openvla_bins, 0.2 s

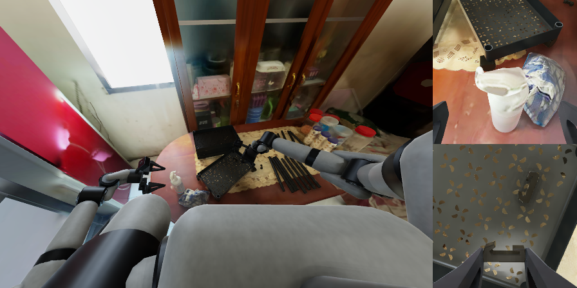R 166 97 731, -30 55 78, 49 -62 62, 32. L -253 155 572, 83 17 53, 29 68 -67, 89. Base. Camera 691, 0 -70 -72

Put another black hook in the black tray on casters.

121 127 129 130 141 135 55 128 128 128 128 128 128 252 128 128 128
